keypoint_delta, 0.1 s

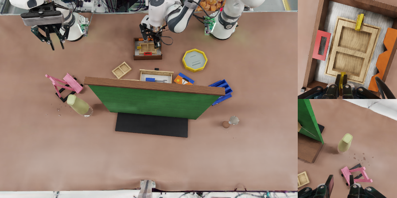R -390 612 455, -8 93 -36, -93 -20 -30, 31. L 32 989 728, 0 100 -1, -26 1 96, 5. Camera 1042, -1 94 34, 100 2 0

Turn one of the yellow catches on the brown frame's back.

R500500500504501501496499499 L500504500497500495503500508
